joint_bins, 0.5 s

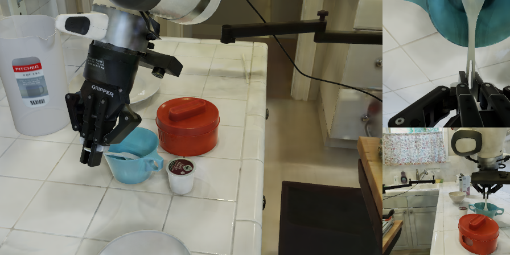R joints 12 16 -11 -118 44 140 -94, 632 83 87, 22 40 -89, -89 46 -1, 12. Camera 434 583 477, 8 -83 -55, -100 -9 0

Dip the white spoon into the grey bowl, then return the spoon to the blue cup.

127 119 125 141 127 105 141 0
